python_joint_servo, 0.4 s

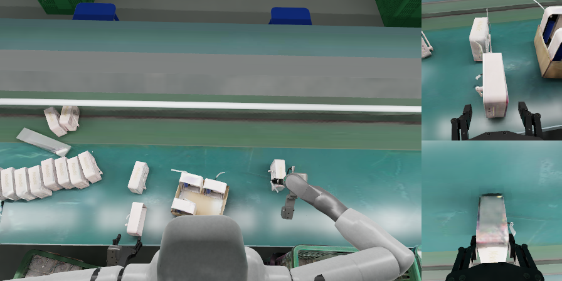R joints 41 70 -69 -107 -68 -34 45, 397 -321 87, 34 -1 -94, 3 100 0, 43. L joints 45 81 57 -120 -19 -47 65, 157 295 103, 89 -9 -44, -10 -100 0, 71. Camera 22 1 1258, 44 -1 -90, 1 -100 2
right.servo_j([0.713, 1.221, -1.196, -1.859, -1.181, -0.594, 0.785])
right.gripper.move(0.043)
left.servo_j([0.789, 1.408, 1.000, -2.103, -0.337, -0.818, 1.129])
left.gripper.move(0.071)

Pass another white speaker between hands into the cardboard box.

right.servo_j([0.735, 1.246, -1.170, -1.901, -1.096, -0.606, 0.837])
right.gripper.move(0.000)
left.gripper.move(0.072)
